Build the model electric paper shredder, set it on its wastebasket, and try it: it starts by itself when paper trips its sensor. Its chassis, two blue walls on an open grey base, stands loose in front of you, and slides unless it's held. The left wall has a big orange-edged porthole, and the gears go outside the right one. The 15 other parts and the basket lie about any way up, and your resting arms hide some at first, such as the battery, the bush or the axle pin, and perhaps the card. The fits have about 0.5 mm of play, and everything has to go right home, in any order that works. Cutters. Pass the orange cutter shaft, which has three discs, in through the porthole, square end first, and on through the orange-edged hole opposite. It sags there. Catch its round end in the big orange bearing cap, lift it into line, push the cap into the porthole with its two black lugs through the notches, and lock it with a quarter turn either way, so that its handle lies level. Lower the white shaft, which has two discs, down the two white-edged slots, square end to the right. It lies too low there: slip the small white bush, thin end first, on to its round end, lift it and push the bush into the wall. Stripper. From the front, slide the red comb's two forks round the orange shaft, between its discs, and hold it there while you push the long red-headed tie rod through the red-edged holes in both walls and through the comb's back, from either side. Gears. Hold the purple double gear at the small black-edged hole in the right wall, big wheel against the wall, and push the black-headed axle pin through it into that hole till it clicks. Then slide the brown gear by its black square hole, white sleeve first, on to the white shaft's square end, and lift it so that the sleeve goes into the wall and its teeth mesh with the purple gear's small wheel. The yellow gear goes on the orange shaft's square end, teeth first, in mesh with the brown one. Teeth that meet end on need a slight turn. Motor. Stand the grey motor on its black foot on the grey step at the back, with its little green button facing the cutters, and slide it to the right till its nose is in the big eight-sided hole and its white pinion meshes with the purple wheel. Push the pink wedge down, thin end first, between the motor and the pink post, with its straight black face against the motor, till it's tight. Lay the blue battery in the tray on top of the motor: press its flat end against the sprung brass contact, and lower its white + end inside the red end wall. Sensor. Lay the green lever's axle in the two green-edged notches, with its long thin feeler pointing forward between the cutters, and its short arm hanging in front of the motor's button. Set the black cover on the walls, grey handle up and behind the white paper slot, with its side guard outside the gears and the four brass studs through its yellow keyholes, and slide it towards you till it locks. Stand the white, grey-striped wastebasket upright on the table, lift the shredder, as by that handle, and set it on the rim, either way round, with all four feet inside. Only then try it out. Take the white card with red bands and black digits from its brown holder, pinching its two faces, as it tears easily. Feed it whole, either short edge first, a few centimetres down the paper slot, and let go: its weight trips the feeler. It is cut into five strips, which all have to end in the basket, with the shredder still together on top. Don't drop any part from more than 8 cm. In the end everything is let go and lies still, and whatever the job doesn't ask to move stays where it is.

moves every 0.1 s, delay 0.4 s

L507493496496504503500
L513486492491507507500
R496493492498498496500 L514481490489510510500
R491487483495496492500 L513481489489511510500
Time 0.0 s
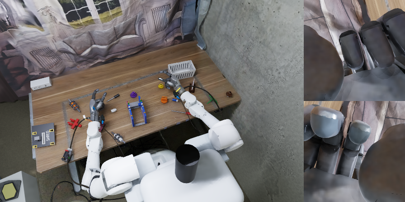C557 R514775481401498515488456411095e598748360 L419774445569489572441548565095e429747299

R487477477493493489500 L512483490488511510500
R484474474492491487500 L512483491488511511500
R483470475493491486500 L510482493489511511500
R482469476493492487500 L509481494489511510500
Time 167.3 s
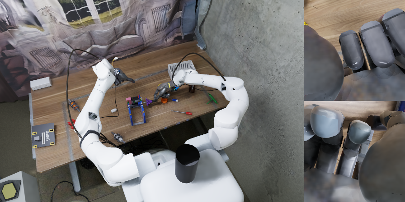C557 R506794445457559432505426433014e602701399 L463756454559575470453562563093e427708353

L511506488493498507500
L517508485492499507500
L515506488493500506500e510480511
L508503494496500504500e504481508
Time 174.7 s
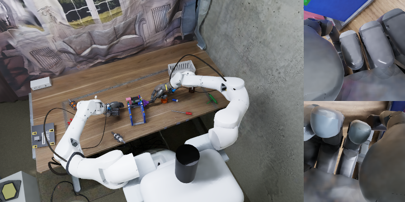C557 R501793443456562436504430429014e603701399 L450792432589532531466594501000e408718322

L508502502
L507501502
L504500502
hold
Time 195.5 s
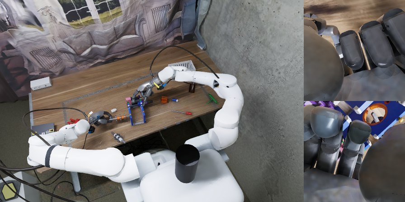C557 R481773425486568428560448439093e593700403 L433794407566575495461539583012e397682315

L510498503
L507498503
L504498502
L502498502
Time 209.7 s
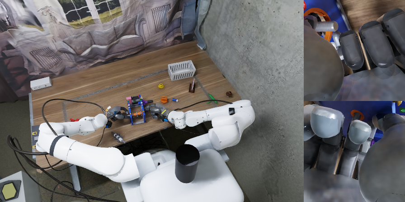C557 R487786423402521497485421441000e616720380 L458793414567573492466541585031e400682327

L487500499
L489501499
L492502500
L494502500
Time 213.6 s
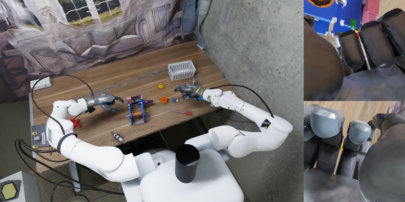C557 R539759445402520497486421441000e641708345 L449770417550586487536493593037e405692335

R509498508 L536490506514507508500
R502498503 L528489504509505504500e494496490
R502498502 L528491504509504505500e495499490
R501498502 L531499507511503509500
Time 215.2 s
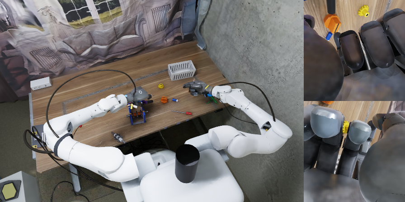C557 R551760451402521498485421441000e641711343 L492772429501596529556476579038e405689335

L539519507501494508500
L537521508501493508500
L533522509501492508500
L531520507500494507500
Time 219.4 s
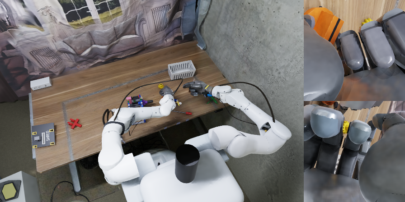C557 R551761451402521498485421441000e640713342 L522801455453586520522490597038e463714362

L501500500500500499461
L501500500500500500486
L501499500500500500486
L501499500500500500486
hold
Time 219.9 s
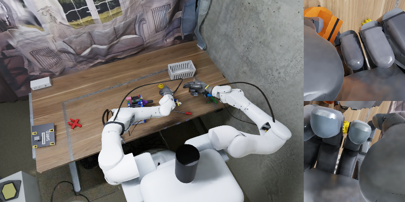C557 R551761451402521498485421441000e640713342 L521801455453586520522490597017e463714362

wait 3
R500500500500500500540 L500487500
R500500500500500500540 L500474500
R500500500500500500540 L502464508498497494490
R500500500500500500540 L503461514495494488490
R500500500500500500540 L501472513497496491490
R500500500500500500532 L497474513497496490490
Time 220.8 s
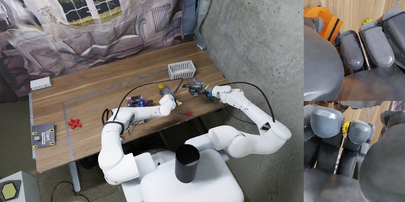C557 R551761451402521498485421441035e640713342 L522798453453586519522491597017e461712363

R500500500500500500516 L495475510494494486490
R500500500500500500506 L487466517495492483490
L482465518496492482490
R490500495499499499500 L476467516497492482490
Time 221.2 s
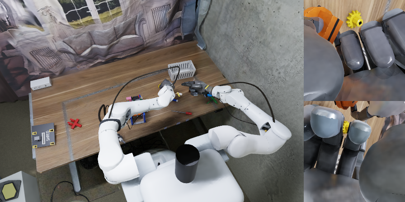C557 R551761451402521498485421441087e640713342 L524787456465593510516495599017e456707365

R480500491498498497500 L473469514498493483490
R480500491498498498500 L478480510499495488490
R477500490497497497500 L476482508500495490490
R471502487495496495500 L475482506500496488490
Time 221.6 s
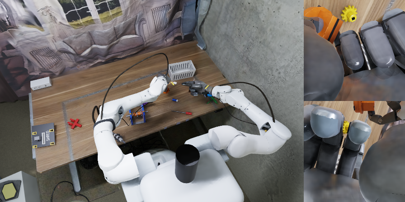C557 R550761451402521498484421441092e640712343 L519774462488599501505500600017e448705364

R465499486495495494500 L471479508500495487490
R465499486494495493500e490501528 L466480508501494488490
R465500485494494492500e486506531 L465481506502495488490
R463497486494494493500 L463482505502495488490
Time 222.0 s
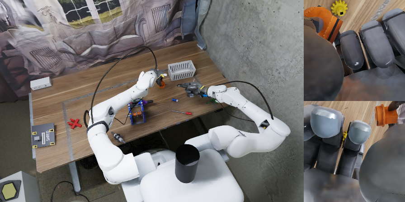C557 R540761446403525493483418445092e639711348 L511766465505600499499501600017e438705360

R476496493497496496500 L473490503501496493490
R478497494497495495500e483511525 L473491502501497493490
R474500490494495493500e475516533 L472488499502497491490
R464496487493494493500 L459486501503495490490
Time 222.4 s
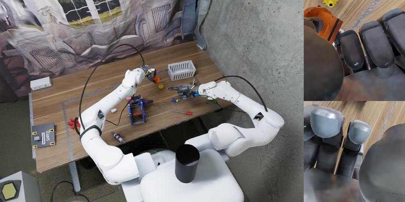C557 R527762440407533484478415452092e635711359 L500758467522597501493500600017e428707354

R476495495497496495500 L470492500502496493490
R477497495496495495500 L470495498502497494490
R474500492494495493500e473493536 L469493495503498492490
R467499489493494492500e467487541 L459492495503496491490e483510474
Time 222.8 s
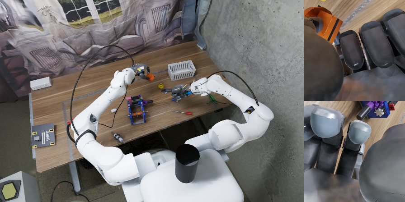C557 R517762435412539475473413458092e627714370 L489753467534594505489499599017e421708348

R479499496496496494500 L469497497502496495490e489508481
R478500494496496494500 L472500493502497494490
R474502490494495493500 L471499489503498492490
R466501487493494492500e462478534 L458500489504496492490
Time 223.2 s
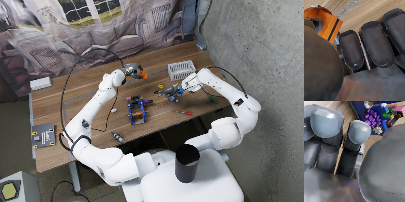C557 R507762431417544465469412463092e616715383 L478749466543590509486496599017e415710341

R479501495496496494500e478474524 L468502492502496495490
R480501496497497494500 L470506489501497496490
R474502491495496493500 L470505485503498494490
R467501486494495493500 L462507483504496493490
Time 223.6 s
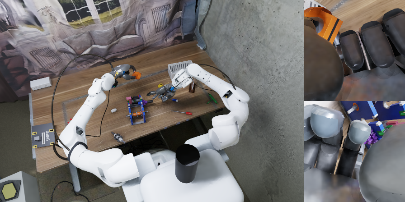C557 R496762425424546455465412469092e604711394 L467747463551584515482493598017e410712332

R480502494497497495500e474476516 L470509488502496495490
R481503495497498495500e476474513 L474513485501497496490
R475502493497498494500 L474512481502498494490
R467501488496497495500 L466517477502497493490
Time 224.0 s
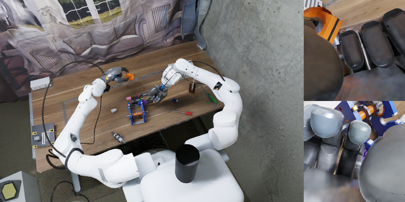C557 R485762421430549448459413473092e592704402 L456747458558579520479491597017e407713324

R480502495498498496500 L474515484501497496490
R494502501e491480504 L479518482501498496490
R501502503e502478504 L481517478502499495490
R503501504 L475524473501497494490
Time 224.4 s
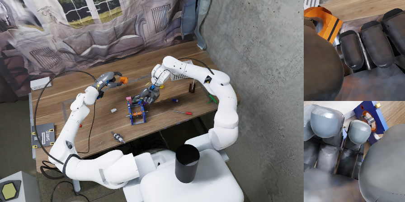C557 R474762417436550442456414476092e581696407 L447750452563573524476489596017e405715317

R503502503 L481519481500497496490
R502501502 L486521480500498496490
Re503484502 L488522477502499495490
Re503479502 L485530472501498495490
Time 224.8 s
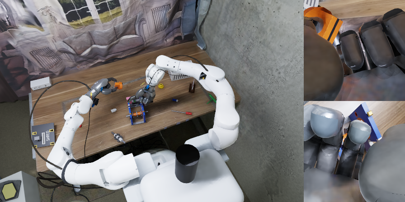C557 R473762416437551441454415475092e575691408 L440756444568568528473488596017e404716310

R502500502 L489524480499498497490
L494525479499499496490
L496525477501499495490
Re501482501 L496534472500499495490
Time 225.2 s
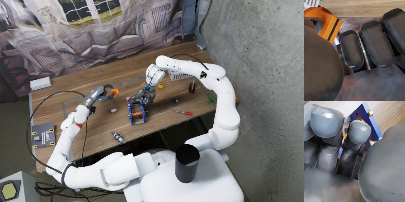C557 R473762416437551441454415476092e576688409 L435763436571563531471487595017e404719306

Re501480501 L499527479498499496490
R502501503 L502525481498499496490
L504525479500499496490
L506534474499499495490
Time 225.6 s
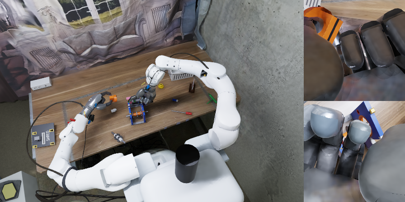C557 R473762416437550441454414476092e576685409 L433771428574559532469488594017e406722302

L505526481499499496490
Re500488500 L508525483499499497490
Re500488500 L510524483500499496490
L512527481499500496490
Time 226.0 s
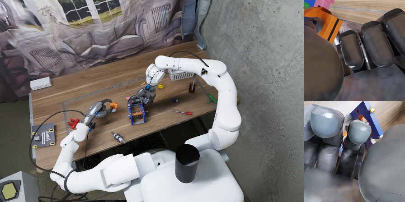C557 R473763417437551441453415475092e575682409 L434780420577555533468490594017e408726300

L508519488498500497490
L507513492
L508512493500499498490
L509514492e509511497
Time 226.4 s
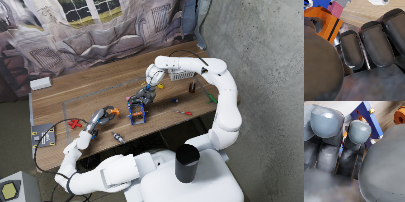C557 R473762417437551442454415475092e575680409 L438789414579551533467491594017e411730300

L508513493
L504507496499499498490
L504503499
L506501500
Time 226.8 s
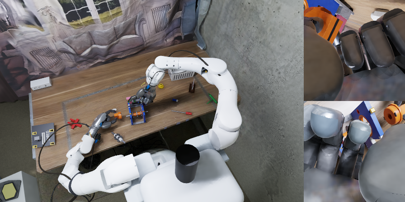C557 R473763417437551441454415475092e575679409 L441794411580550533467492594017e414733299

Re501494500 L508500501
Re501493500 L507500501
L506500501
L504499500
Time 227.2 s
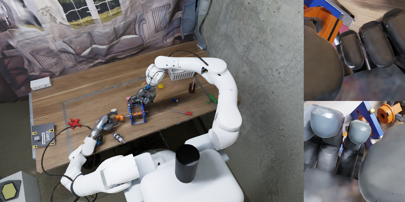C557 R473763417437551441454415475092e575679409 L443796410581549533466494594017e415735298

hold
hold
hold
hold
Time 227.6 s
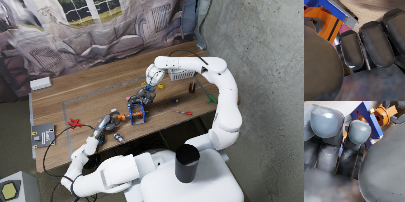C557 R473762417437551441454415475092e575678409 L446796411581549532466494594017e415735298

hold
hold
hold
R506501503506502506460
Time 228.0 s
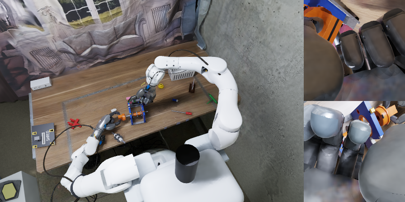C557 R473763417437551442454415475092e576678409 L446796411581549533466494594017e415735297

R511503506512503511460
R516505503513503512460
R513504497512501512460
R513504498512502512462
R513504498512502513486
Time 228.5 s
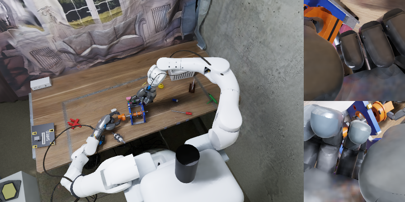C557 R475763420431552449459414468051e583679408 L446796411581549533466494594017e415735297

R513506497512502513500
R513509496512503512500
R513511495511503512500
R513513496511503512500
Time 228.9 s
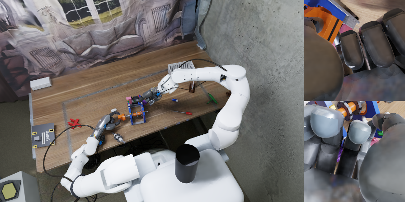C557 R480763423421548461473416452000e602686402 L446796411581549533466494594017e415735297

R514515497511503512500
R513517497511503512500
R513520498511503511500
R514522499511503511500
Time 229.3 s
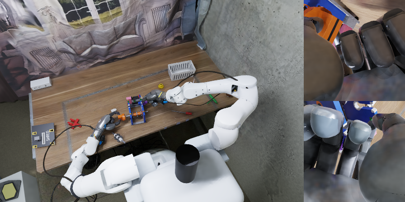C557 R484764425412539473486424436000e614694393 L446795411581549533466494594017e415735297

R514524501511504511500
R514525502511504511500
R512526501511504511500
R512526503512504511500
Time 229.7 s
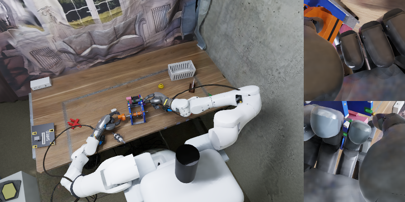C557 R487767425405526482497437422000e619704387 L446795411581549533466494594017e415735297

R510528502512504511500
R509527504512504511500e476548483
R507520504507503506500e486532485
R506518505506504505500
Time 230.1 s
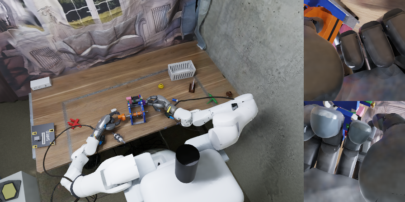C557 R490773426401511489504453412000e616716383 L446795411581549533466494594017e415735297

R502512504508503507500
R500515502507503507500
R504514505505503503500
R501508504503502501500
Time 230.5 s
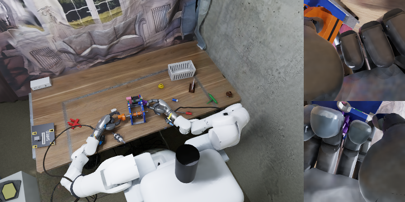C557 R492779427400500493506466406000e608730378 L446795411581549533466494594017e415735297

R498504503502502501500e494511489
R494502500e493512488
R495504501501502501500
R498504502
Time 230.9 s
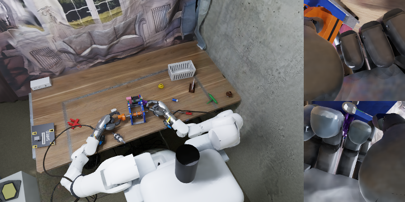C557 R491783427400494495506474404000e600739374 L446795411581549533466494594017e415735297

R500502502
R502501502
R501501502
R501501501
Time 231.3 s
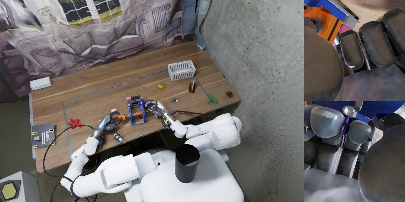C557 R488784426400492495506475403000e598742372 L446795411581549533466494594017e415735297

R502501501
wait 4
R497500500 L500501501502500496490
R494501499 L500503501504501492490
R493500499501500501500 L501505502503500493490
R494500499 L503504504
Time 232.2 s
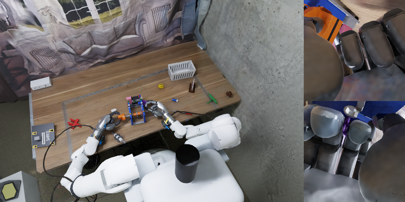C557 R489784426400492496505475403000e597742372 L446795411581549533466494594017e416736299

R496500500 L502501503
R497499500e501503494
R498499500e502503495
L502500500
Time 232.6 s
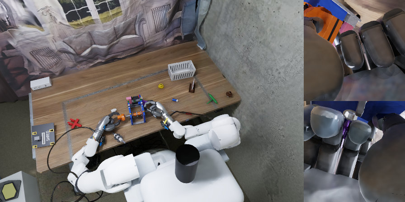C557 R487784426400492496505476403000e596743371 L446796411584541535465493593017e420740304

hold
hold
hold
hold
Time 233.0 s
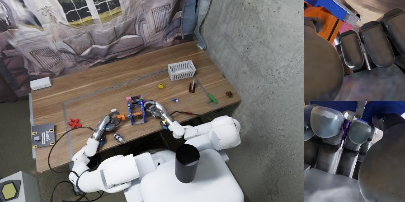C557 R486784426400492497505476403000e596744370 L446796411584541535465493593017e421740305

L502500500499499501490
L504500500497498502490
L506498499
L505497499
L505498501
